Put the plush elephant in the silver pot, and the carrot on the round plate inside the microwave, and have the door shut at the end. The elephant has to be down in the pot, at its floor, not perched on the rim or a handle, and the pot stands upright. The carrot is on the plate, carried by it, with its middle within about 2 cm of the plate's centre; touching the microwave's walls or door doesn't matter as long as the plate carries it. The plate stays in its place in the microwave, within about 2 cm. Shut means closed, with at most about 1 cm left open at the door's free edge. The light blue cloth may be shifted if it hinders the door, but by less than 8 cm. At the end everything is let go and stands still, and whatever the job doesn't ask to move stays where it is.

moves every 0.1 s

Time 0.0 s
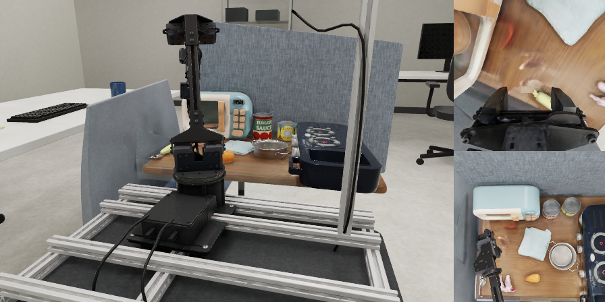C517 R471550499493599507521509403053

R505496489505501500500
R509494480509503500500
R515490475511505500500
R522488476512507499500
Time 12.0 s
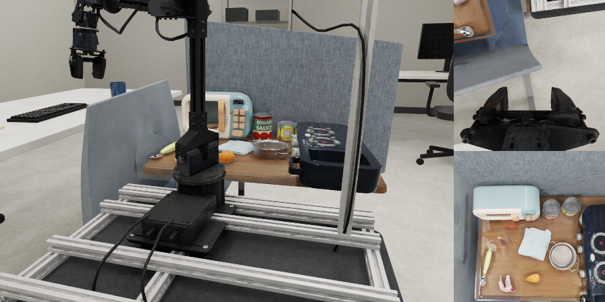C517 R421515440484599496461490408053

R518503521498507499500
R520504519498507499500
R526505521497508499500
R531506526497511499500
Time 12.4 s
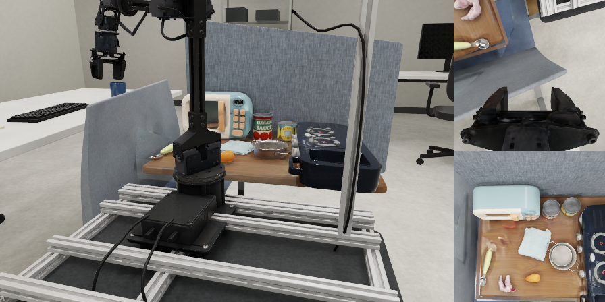C517 R429516448484599495451488414053

R521503517498507500500
R522506514498507500500
R528510515497509500500
R534512519497511499500
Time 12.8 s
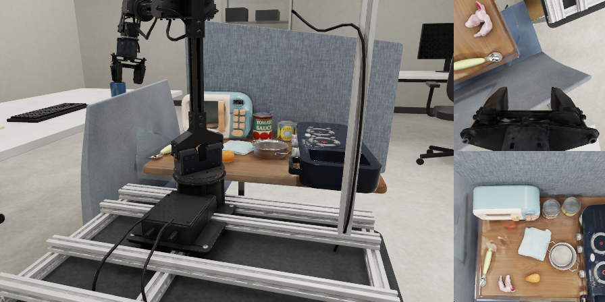C517 R439520455485599492441485421053

R522507512498507500500
R520510510499507500500
R526516511499508500500
R533519513498511501500
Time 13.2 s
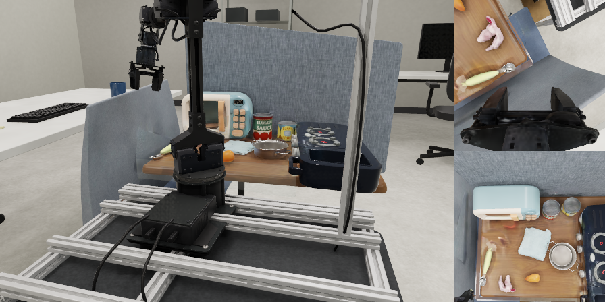C517 R448525459484598491432482429053

R522511508499507501500
R521514505499507500500
R525520505499509501500
R530525505498511501500
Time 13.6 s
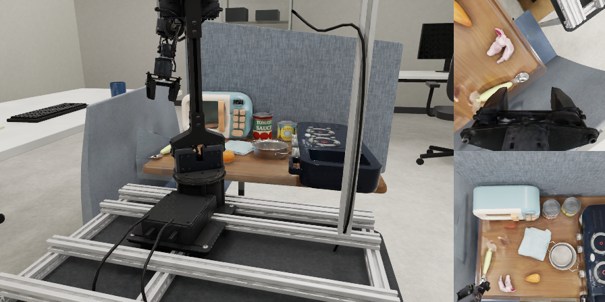C517 R457532462482598490424480438053

R519515504499507500500
R516518501499507500500
R519526501498509501500
R523530500497511501500
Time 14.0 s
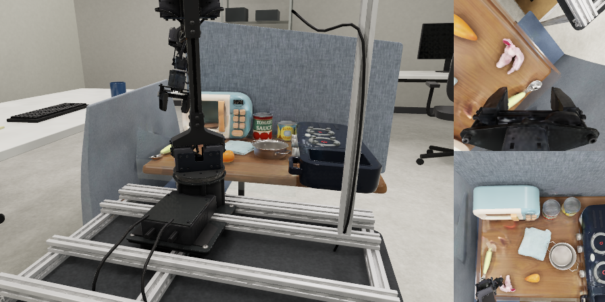C517 R464540462480598491418478447053

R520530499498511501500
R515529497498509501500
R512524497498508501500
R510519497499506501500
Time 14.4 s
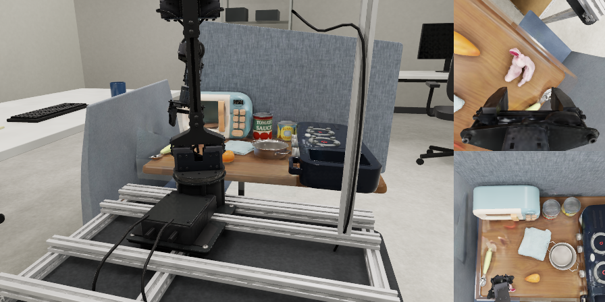C517 R469550462477597492412476458053

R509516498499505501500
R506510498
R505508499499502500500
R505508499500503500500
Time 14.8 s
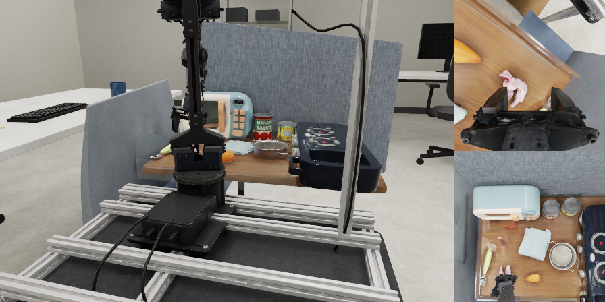C517 R470553462476597492411475462053

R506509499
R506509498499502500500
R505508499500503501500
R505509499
